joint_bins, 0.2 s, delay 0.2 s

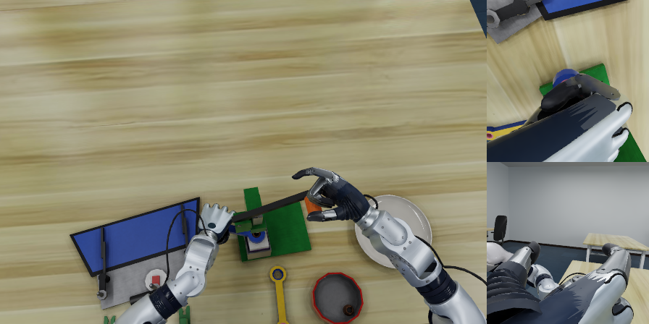R joints -52 -73 28 -16 90 11 7, 293 -53 411, -24 94 25, 97 23 6, 59, tips 17 59 138, 18 132 135, -1 78 86, -15 79 84, -29 84 78. L joints -39 49 -49 -18 34 35 -33, 336 89 113, 0 -17 -99, 97 -25 4, 15, tips -4 85 130, -7 113 131, 4 82 83, 18 84 81, 32 88 73. Camera 71 45 1030, 43 0 -90, -5 -100 -2

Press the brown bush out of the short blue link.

128 128 128 128 128 128 128 172 128 128 128 128 128 128 128 128 128 128 128 128 128 128 128 128 128 127 128 129 129 128 0 128 128 128 128 128 128 128 128 128 128 128 128 128 128 128
